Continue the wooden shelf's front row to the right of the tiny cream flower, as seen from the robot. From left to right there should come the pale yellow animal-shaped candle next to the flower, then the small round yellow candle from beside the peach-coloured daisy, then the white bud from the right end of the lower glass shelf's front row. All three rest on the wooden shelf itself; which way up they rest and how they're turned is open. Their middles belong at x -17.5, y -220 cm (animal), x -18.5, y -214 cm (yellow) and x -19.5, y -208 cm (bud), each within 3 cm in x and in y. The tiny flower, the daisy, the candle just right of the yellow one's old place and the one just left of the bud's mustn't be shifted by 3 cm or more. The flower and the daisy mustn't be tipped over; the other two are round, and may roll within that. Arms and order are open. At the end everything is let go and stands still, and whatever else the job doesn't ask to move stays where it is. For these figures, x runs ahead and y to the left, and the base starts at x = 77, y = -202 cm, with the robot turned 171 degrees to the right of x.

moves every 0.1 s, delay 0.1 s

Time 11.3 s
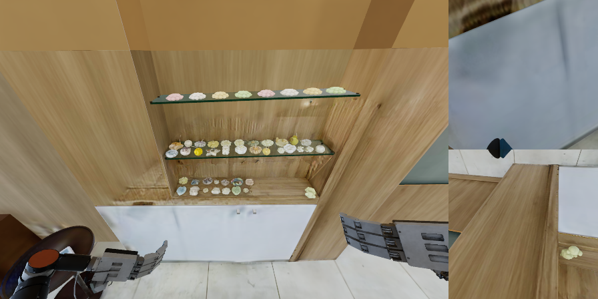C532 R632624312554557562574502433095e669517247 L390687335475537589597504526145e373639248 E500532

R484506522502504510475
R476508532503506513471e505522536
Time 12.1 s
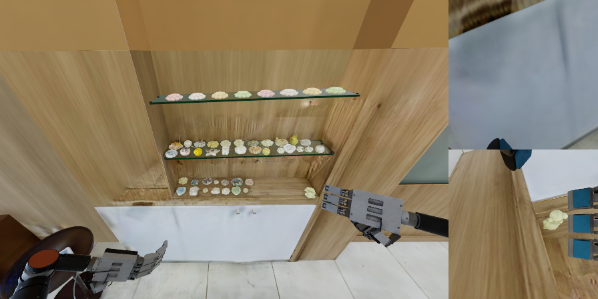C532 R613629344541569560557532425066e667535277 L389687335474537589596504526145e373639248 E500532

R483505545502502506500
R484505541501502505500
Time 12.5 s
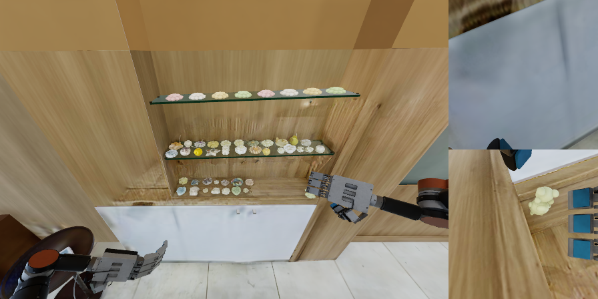C532 R607631362537571560552537423066e659543289 L389687335474537589596504526145e373639248 E500532

R497501509
hold
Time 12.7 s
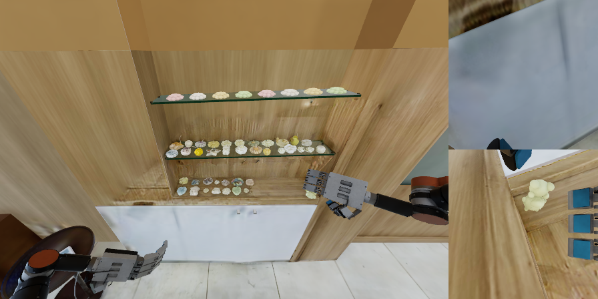C532 R606632365537571560551539423066e658544291 L389687335474537589596504526145e373639248 E500532

hold
hold
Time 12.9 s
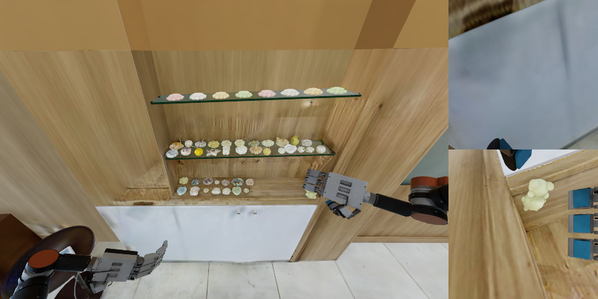C532 R606632366537571560551539423066e657545291 L389687335474537589596504526145e373639248 E500532

R500504505
R499509509
R498514514499501500500
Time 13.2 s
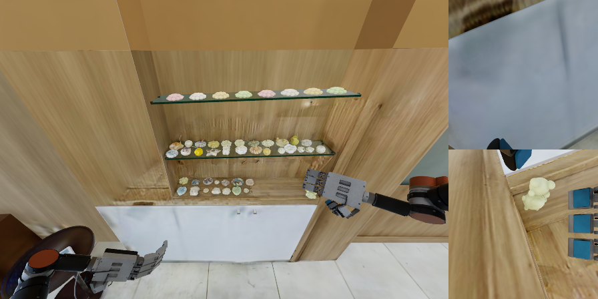C532 R606633367537571560551539423066e657546292 L389687335474537589596504526145e373639248 E500532

R499518519
R499519519500501500500
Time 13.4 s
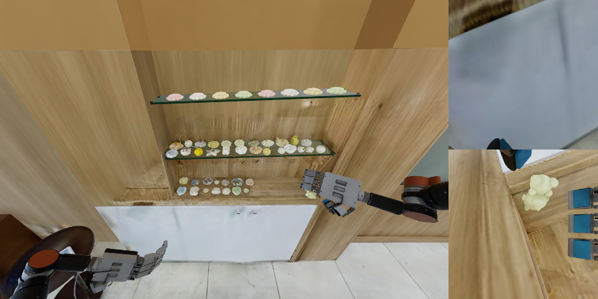C532 R606636371537571559550538422066e655549295 L389687335474537589596504526145e373639248 E500532

R498518517500502500500
R498513512
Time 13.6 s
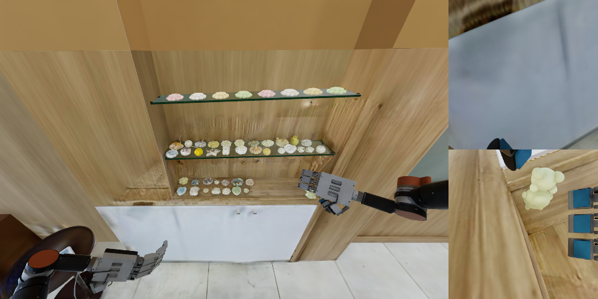C532 R606640375538571559549538422066e652553297 L389687335474537589596504526145e373639248 E500532

R499510509
R500509507499501500500
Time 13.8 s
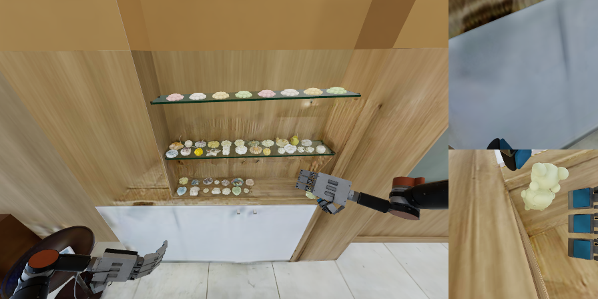C532 R606643377538571559549538422066e650556299 L389687335474537589596504526145e373639248 E500532

R500508506
R500504503
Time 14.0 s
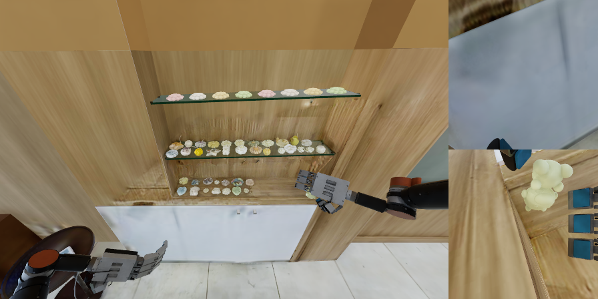C532 R606645379539572558548538421066e649558300 L389687335474537589596504526145e373639248 E500532

hold
hold
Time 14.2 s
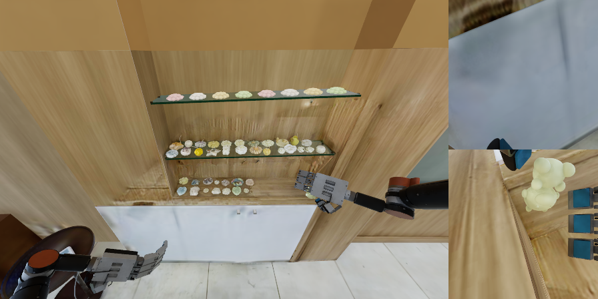C532 R606645379539572558548538421066e649559300 L389687335474537589596504526145e373639248 E500532

hold
R500500500500500500460
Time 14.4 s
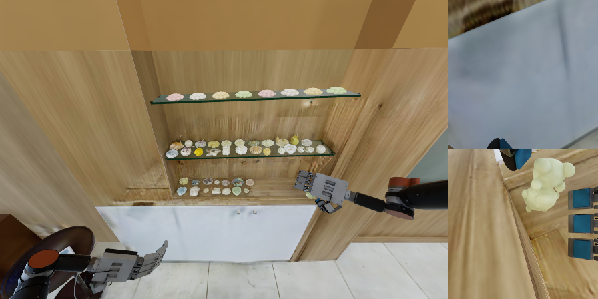C532 R606645379539572558548538421066e649559300 L389687335474537589596504526145e373639248 E500532

R500500500500500500461
R500500500500500500505
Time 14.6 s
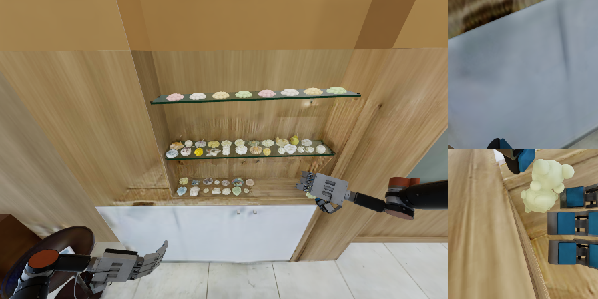C532 R606645379539572558548538421031e649559300 L389687335474537589596504526145e373639248 E500532

hold
hold
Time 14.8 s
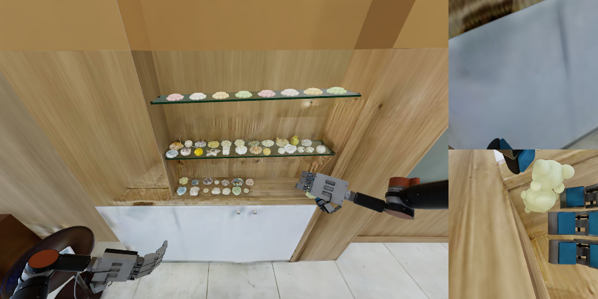C532 R606645379539572558548538421030e649559300 L389687335474537589596504526145e373639248 E500532

hold
hold
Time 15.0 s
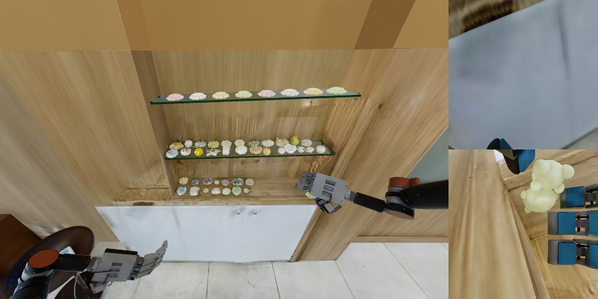C532 R606645379539572558548538421030e649559300 L389687335474537589596504526145e373639248 E500532

hold
R497495499
R494490498
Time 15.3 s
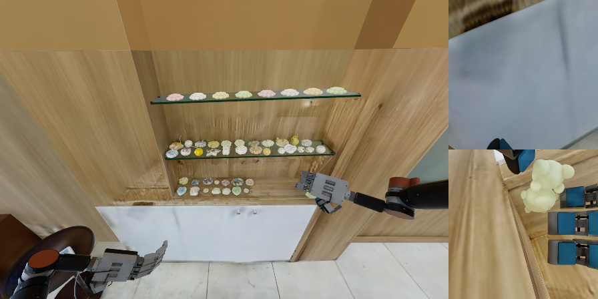C532 R605645379539572558548538421030e649558300 L389687335474537589596504526145e373639248 E500532

R493488498
R493488498
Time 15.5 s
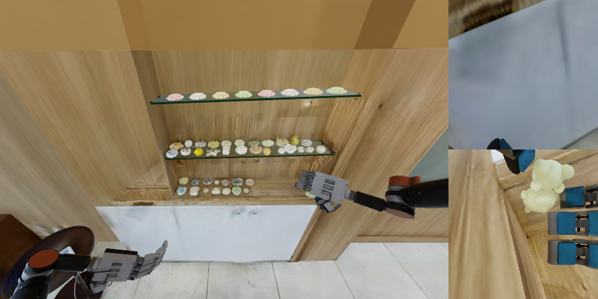C532 R604643379539572558548538421030e649556300 L389687335474537589596504526145e373639248 E500532

R496493499
R500498500
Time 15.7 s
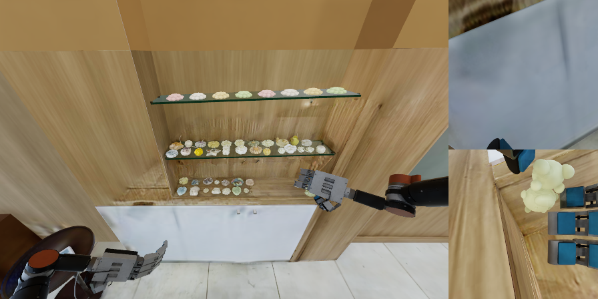C532 R602641378539572558548538421030e649554299 L389687335474537589596504526145e373639248 E500532

hold
hold
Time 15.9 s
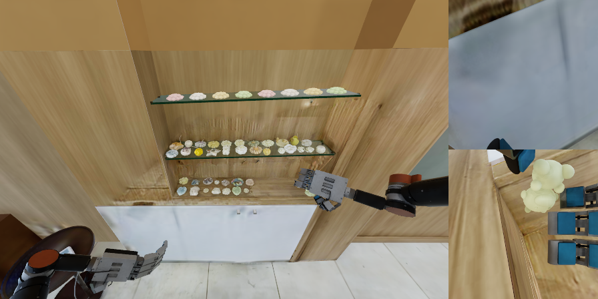C532 R602640378539572558548538421030e649554299 L389687335474537589596504526145e373639248 E500532

hold
R491500501
R482500501500502499500
R465500502499503499500
